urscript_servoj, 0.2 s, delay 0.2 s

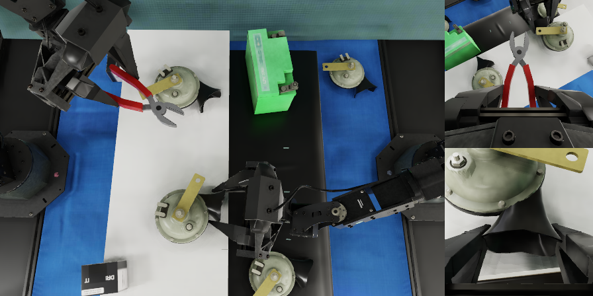R joints 22 -2 29 -78 24 92, -96 9 215, 10 87 -49, 99 -11 -1, 48. L joints 26 -18 3 -24 88 50, 59 144 356, -23 -42 -88, -88 47 1, 46. Camera -166 -4 811, 28 0 -96, 1 -100 0
servoj([0.3838, -0.0339, 0.5127, -1.3670, 0.4249, 1.6125]) # right
rq_move(76) # right
servoj([0.4482, -0.3202, 0.0498, -0.4110, 1.5299, 0.8805]) # left
rq_move(81) # left

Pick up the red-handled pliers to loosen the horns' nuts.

servoj([0.3812, -0.0178, 0.5458, -1.4389, 0.4395, 1.6703]) # right
rq_move(242) # right
servoj([0.5229, -0.3095, 0.0732, -0.4867, 1.5472, 1.0342]) # left
rq_move(91) # left
